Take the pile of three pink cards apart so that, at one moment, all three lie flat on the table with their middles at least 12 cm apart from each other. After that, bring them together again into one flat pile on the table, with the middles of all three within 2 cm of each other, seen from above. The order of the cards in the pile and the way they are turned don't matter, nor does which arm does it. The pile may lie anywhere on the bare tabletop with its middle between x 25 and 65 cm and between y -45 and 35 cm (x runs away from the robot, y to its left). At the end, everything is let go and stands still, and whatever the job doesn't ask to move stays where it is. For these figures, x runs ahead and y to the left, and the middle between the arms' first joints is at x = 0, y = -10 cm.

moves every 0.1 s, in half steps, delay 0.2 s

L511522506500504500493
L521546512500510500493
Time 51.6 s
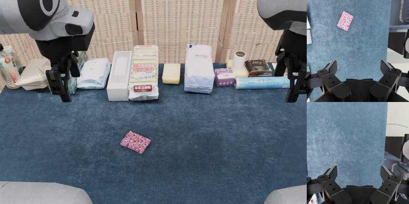C543 R571609372501600501497501400085e565527253 L445610377502600502499502400085e439526258

L530566518500512500500
L531564520500512500500
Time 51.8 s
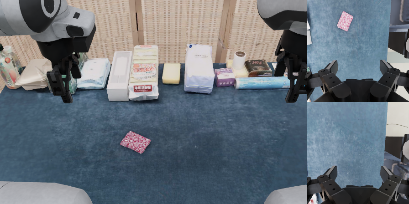C543 R571609372501600501497501400085e565527253 L447614378501600502495502400078e439525261

L530560518500514500500
L521538512500508500500
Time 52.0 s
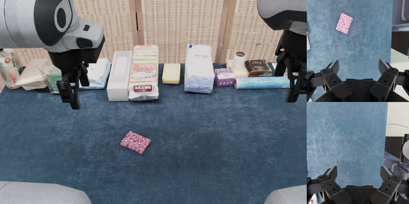C543 R571609372501600501497501400085e565527253 L449620380501600502492502400078e439524264

L521540512500508500500
L524546515500510500500
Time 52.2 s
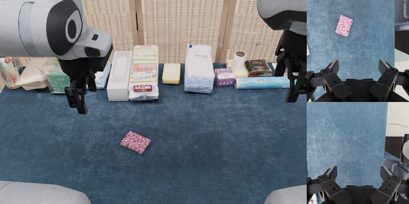C543 R571609372501600501497501400085e565527253 L452625381501600501487501401078e439522268

L532566518500512500500
L521546514500508500500
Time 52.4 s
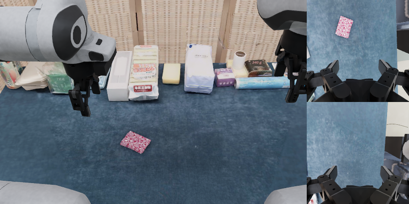C543 R571609372501600501497501400085e565527253 L454629382501600501484502401078e439521272

L519538512500508500500
L525544513500512500500
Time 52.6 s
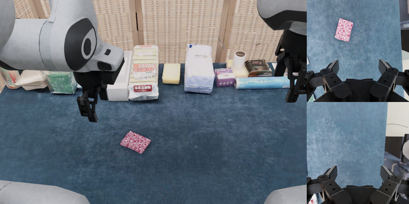C543 R571609372501600501497501400085e565527253 L457636384501600501480501402078e440520278

L535568519500512500500
L521548514500508500500
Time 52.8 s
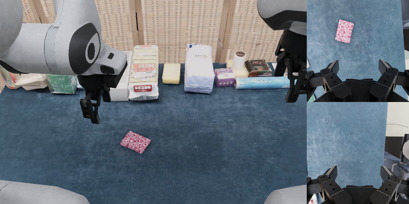C543 R571609372501600501497501400085e565527253 L458639385500600501476501403078e440519283

L517538515500508500500
L524542515500510500500
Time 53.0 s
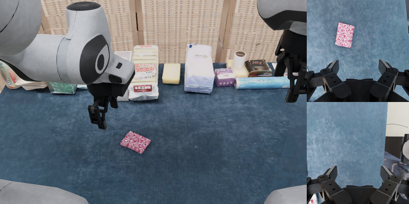C543 R571609372501600501497501400085e565527253 L462646387500600501472501404078e442519290

L535566519500512500500
L523546514500508500500
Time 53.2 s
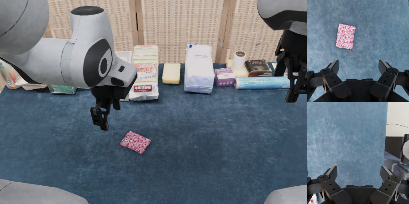C543 R571609372501600501497501400085e565527253 L463649388500600501469501405078e443519295

L517536515500508500500
L522544516500512500500
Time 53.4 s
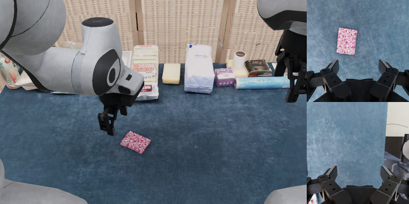C543 R571609372501600501497501400085e565527253 L467657389500600500465501406078e444519302

L530564518500512500500
L522548516500508500500
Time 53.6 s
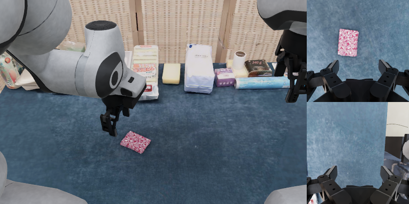C543 R571609372501600501497501400085e565527253 L468660390500600501462501407078e446520307

L513528514500506502500
L512524510500506502500
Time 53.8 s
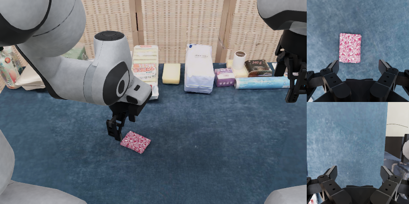C543 R571609372501600501497501400085e565527253 L471667392500600500458500409078e448522315

L516534509500506500500
L514528507500506500500
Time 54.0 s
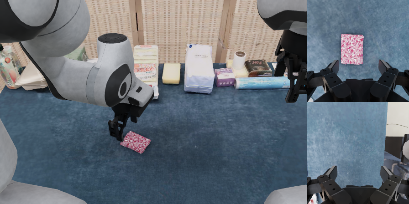C543 R571609372501600501497501400085e565527253 L472669393500600500456500410078e448523319

L509516506
L508512507500502500500
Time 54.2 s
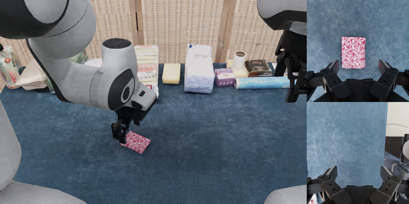C543 R571609372501600501497501400085e565527253 L474673394500600500454500411078e450524323

L508516507500504500500
L507516505
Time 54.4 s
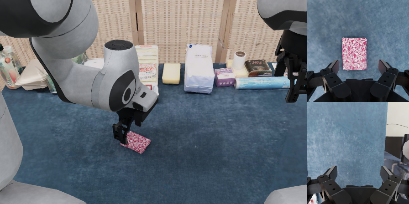C543 R571609372501600501497501400085e565527253 L475674394500600500453500412078e450525324

L507514505
L507512505500502500500
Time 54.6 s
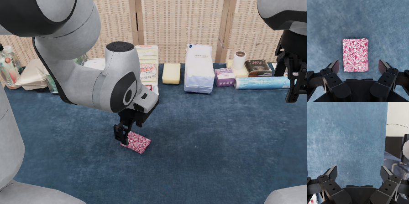C543 R571609372501600501497501400085e565527253 L475675395500600500452500412078e450526326

L505510505
L503504504
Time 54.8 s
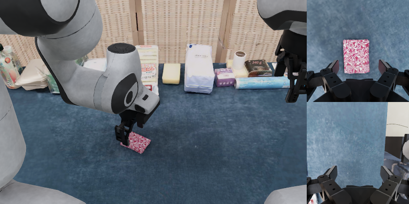C543 R571609372501600501497501400085e565527253 L476677395500600500451500413078e451527328

hold
hold
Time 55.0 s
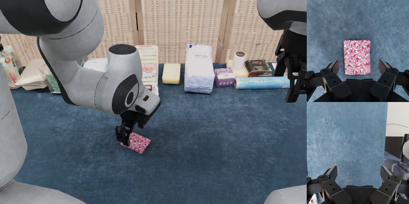C543 R571609372501600501497501400085e565527253 L476678395500600500451500413078e451527328

hold
L502514500
L502524502
L502530502
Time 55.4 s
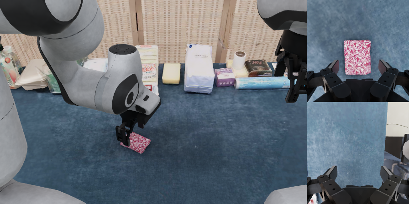C543 R571609372501600501497501400085e565527253 L476678395500600500451500413078e451527329

L501522504
L501514504
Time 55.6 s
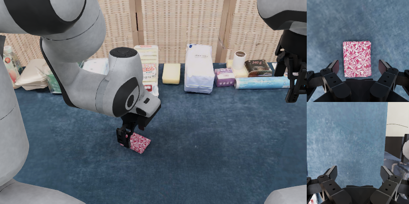C543 R571609372501600501497501400085e565527253 L477681395500600500451500413078e452528331

L501514504500498500500
L500518502
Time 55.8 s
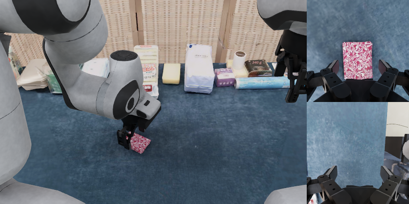C543 R571609372501600501497501400085e565527253 L477683395500600500451500413078e452530333

L500518502
L500514502
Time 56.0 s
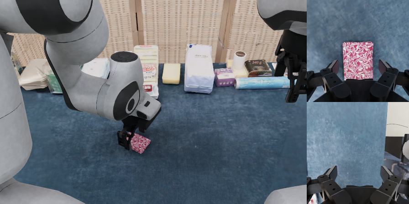C543 R571609372501600501497501400085e565527253 L477684395500600500451500413078e453530334

L501506504
hold
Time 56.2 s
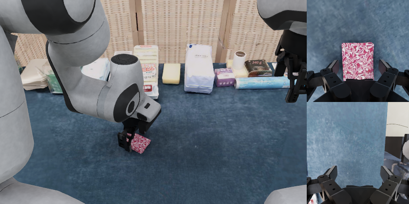C543 R571609372501600501497501400085e565527253 L477685395500600500452500413078e453531335

hold
hold
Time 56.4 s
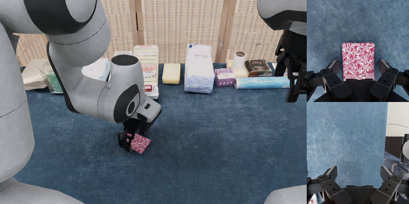C543 R571609372501600501497501400085e565527253 L477686396500600500452500413078e453531336

hold
L500502500500498500470
L500502500500498500470
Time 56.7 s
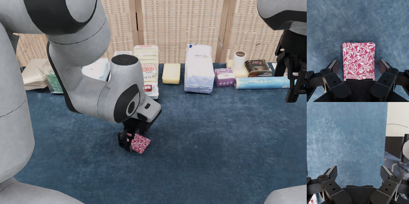C543 R571609372501600501497501400085e565527253 L477686396500600500452500413078e453531336

L500500500500500500474
L500500500502500500483
